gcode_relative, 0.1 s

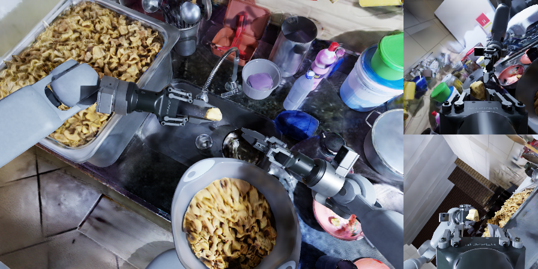R 481 99 367, 0 98 20, 61 16 -78, 49. L 477 193 388, 38 -89 -25, -76 -15 -64, 32. Camera 219 84 926, 35 17 -92, 47 -88 1

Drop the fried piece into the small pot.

T1 G91 G1 X-2.4 Y11.6 Z2.2 A-0.1 B-0.1 C0.3 S50.2
T2 G91 G1 X0.7 Y-2.6 Z0.4 A-0.1 B-0.3 C-0.2 S28.5
